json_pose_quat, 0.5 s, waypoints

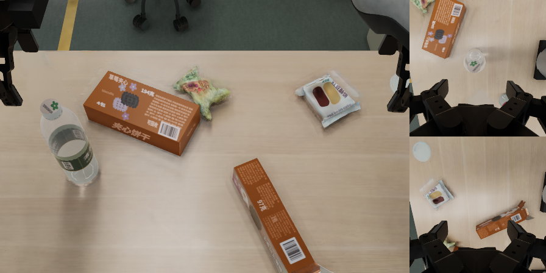R 339 -243 324, 1 0 -100, -100 0 -1, 85. L 328 247 314, -3 -3 -100, -100 -1 3, 85. Camera -45 -18 817, 50 3 -87, 5 -100 0
{"right": {"position": [0.339, -0.243, 0.324], "rotation": [0.004, -0.706, 0.708, -0.004], "gripper": 0.085}, "left": {"position": [0.328, 0.247, 0.314], "rotation": [0.019, 0.710, -0.704, -0.001], "gripper": 0.085}}

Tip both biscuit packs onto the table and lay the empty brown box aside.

{"right": {"position": [0.344, -0.224, 0.291], "rotation": [-0.030, -0.804, 0.594, 0.005]}}
